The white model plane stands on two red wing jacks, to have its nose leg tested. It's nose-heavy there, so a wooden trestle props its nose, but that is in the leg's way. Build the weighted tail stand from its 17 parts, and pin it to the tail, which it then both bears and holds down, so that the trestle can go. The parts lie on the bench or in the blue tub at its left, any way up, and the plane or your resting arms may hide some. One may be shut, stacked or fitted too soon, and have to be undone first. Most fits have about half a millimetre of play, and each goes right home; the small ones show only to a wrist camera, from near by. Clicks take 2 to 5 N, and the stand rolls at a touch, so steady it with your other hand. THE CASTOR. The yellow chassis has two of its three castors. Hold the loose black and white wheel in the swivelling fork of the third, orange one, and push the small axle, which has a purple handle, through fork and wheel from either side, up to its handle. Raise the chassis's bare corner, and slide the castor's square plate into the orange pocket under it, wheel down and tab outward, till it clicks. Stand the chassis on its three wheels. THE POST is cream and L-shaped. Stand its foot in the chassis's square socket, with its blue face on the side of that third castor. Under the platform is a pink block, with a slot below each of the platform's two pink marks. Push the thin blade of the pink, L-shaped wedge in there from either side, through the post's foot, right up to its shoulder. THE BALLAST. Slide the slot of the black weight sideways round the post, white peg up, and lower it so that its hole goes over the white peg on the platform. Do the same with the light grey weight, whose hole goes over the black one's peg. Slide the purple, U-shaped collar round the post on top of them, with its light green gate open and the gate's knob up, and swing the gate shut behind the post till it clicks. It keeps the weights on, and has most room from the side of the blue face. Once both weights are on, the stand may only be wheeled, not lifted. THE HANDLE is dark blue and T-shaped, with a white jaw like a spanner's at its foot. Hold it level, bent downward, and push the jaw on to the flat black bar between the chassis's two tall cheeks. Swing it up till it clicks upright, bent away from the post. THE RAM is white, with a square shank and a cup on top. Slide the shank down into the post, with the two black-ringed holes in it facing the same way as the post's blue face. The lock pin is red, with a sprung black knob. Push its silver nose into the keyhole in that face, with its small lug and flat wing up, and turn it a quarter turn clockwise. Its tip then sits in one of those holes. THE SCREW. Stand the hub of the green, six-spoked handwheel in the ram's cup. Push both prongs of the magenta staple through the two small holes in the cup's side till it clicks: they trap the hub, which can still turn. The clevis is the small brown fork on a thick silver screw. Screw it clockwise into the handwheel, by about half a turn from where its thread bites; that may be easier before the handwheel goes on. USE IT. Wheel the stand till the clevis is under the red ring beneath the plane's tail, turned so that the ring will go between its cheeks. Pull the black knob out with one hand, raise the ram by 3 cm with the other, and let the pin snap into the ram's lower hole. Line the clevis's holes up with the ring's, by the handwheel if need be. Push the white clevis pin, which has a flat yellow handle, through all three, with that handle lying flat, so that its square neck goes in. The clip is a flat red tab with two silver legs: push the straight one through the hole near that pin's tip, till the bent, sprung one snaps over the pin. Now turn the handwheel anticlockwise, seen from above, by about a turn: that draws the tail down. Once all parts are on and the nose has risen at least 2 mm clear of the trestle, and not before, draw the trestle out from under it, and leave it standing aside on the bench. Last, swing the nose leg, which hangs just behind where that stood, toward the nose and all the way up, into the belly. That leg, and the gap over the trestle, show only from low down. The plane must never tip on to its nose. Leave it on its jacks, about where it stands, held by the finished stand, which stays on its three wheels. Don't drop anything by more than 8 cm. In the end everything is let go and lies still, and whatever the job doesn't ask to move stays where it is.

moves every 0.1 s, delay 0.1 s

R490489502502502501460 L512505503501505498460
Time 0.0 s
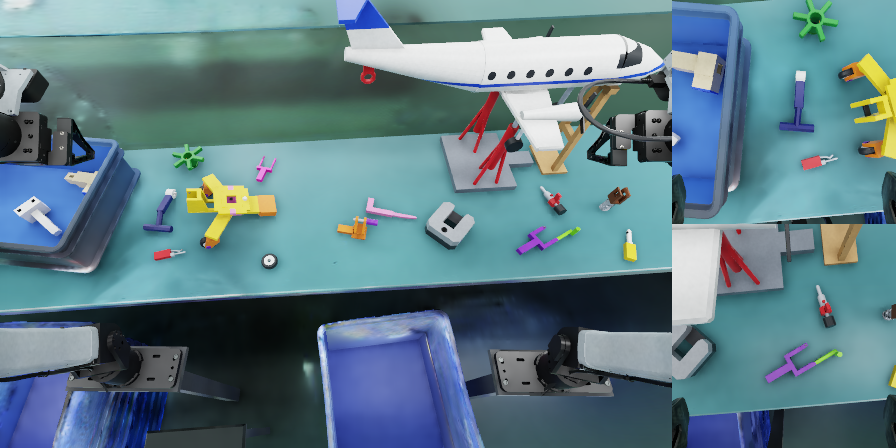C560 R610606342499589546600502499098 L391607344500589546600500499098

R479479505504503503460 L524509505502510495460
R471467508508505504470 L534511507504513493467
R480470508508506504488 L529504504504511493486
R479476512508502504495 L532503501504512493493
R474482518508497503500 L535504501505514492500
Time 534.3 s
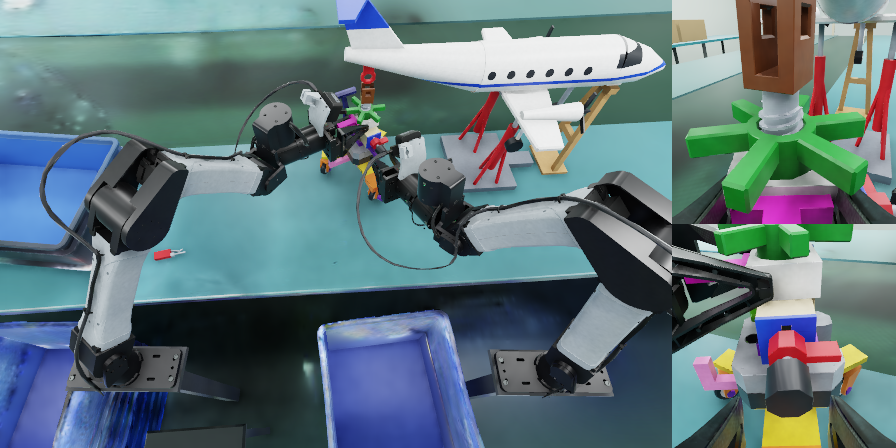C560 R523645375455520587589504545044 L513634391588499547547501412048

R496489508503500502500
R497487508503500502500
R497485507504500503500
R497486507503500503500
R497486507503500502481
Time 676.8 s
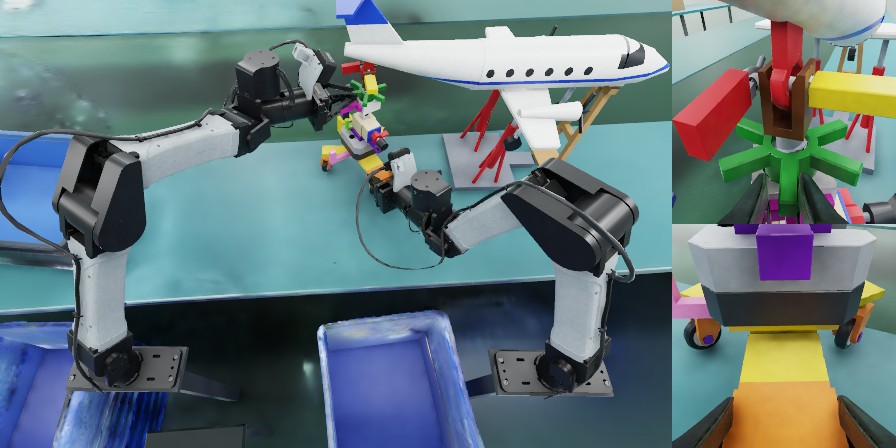C560 R524665380453527584587500549050 L509620394591513540540500408013

L505499495501493500500
L505499496501483500500
L504500495500475500500
L502499493499469500500
L502499493500467500500
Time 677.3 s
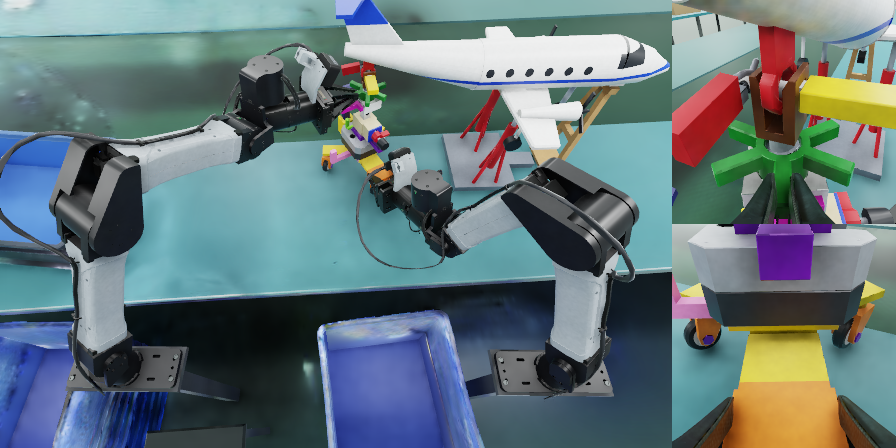C560 R524665380454527584588500548050 L510620393587513549549501413009

L502499493500467499500
L502499493500467499500
L501499492500468499500
R498500499 L500498491501469499500
R498500499 L499498492501470500500
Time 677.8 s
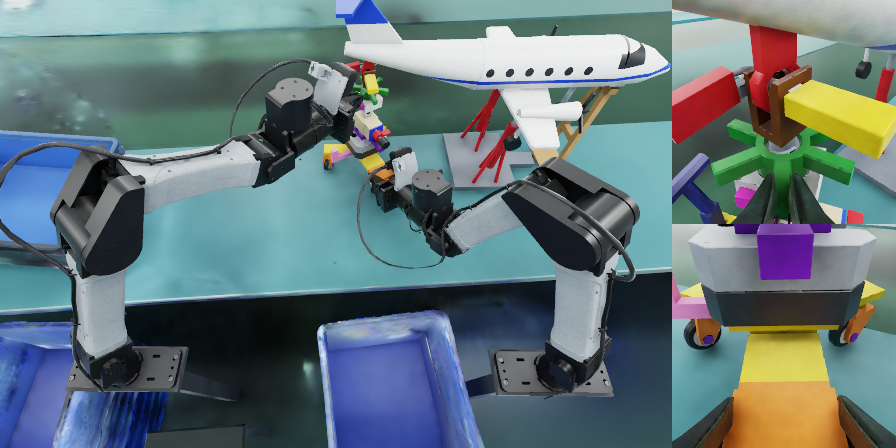C560 R525665380454527585588500548050 L512620391562513577578501437009

R498500499 L499499494500470499500
L500499494500470499500
L499500494500470499500
L498501493500470500500
L502500494500472498500
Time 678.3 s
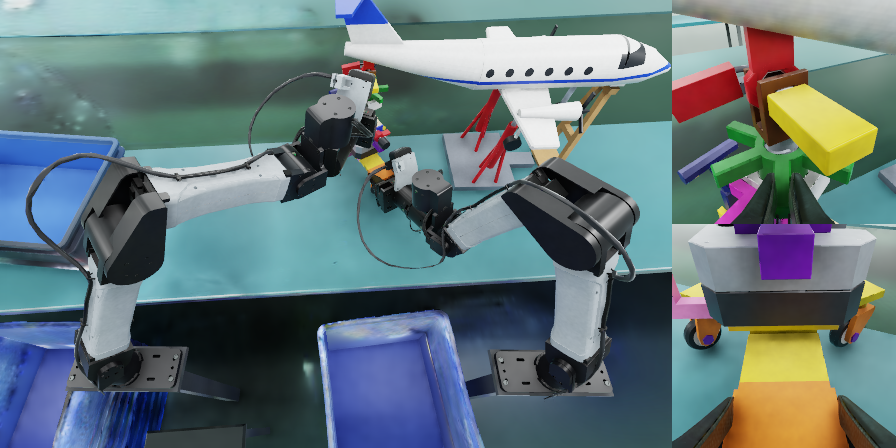C560 R524665380454527585588500548050 L514620390533514593594502467009

L505499494501475497500
L501499497502482497500
L497499499502489497500
L496499499501494498524
L497499499500496498524
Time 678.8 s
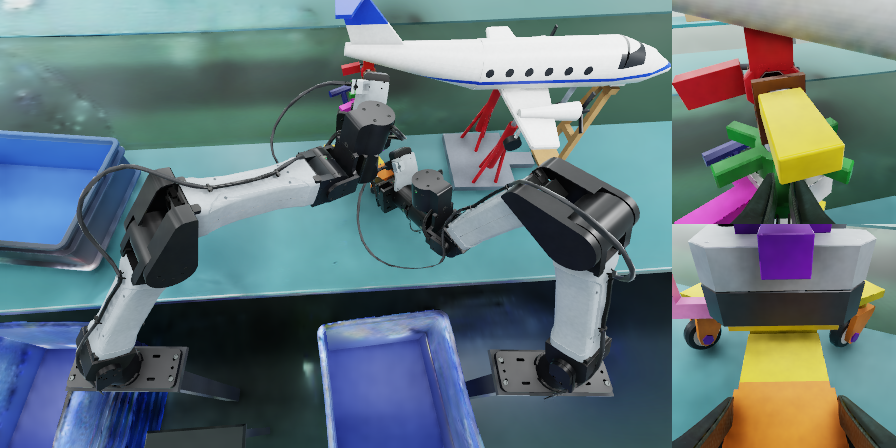C560 R524665380454527585588500548050 L516620390511513599599502489013

L499498492500504497513
L502498485501512497500
L502499476501520498500
L501488469501525498500
L494484473501528499500
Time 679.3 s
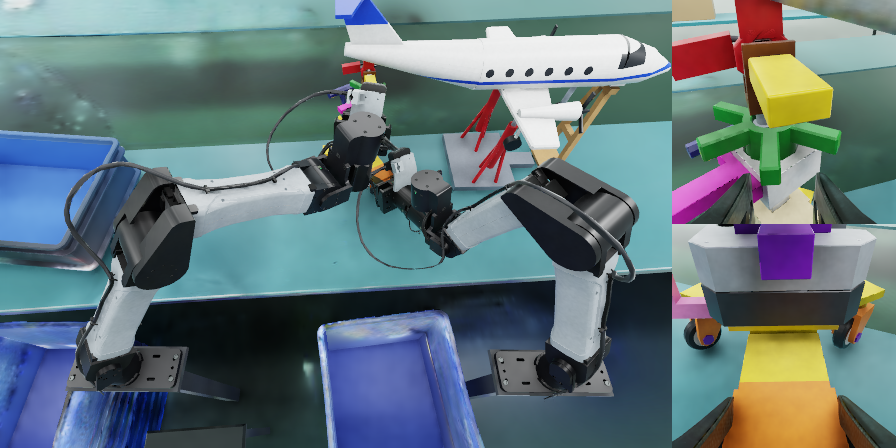C560 R524665380453527584588500548050 L516623386521513597598501479032

L487482481501529499500
L478484494501530500500
L477486500501530500500
L486488496501524499500
L494489494502522499500
